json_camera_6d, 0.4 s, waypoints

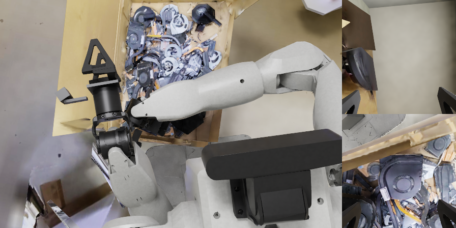R -66 18 1108, 9 11 99, -91 -40 12, 89. L -161 -140 782, -19 -97 12, 7 -14 -99, 89. Camera 1222, 0 -9 -100
{"right": {"position": [-0.066, 0.018, 1.108], "rotation": [-0.411, 0.910, -0.062, -0.908, -0.401, 0.123], "gripper": 0.089}, "left": {"position": [-0.161, -0.140, 0.782], "rotation": [-0.979, 0.183, -0.093, 0.068, -0.139, -0.988], "gripper": 0.089}}

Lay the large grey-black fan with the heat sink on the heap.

{"right": {"position": [-0.065, 0.030, 1.179], "rotation": [-0.426, 0.902, -0.076, -0.899, -0.412, 0.146], "gripper": 0.089}, "left": {"position": [-0.161, -0.140, 0.782], "rotation": [-0.979, 0.183, -0.093, 0.068, -0.139, -0.988], "gripper": 0.089}}
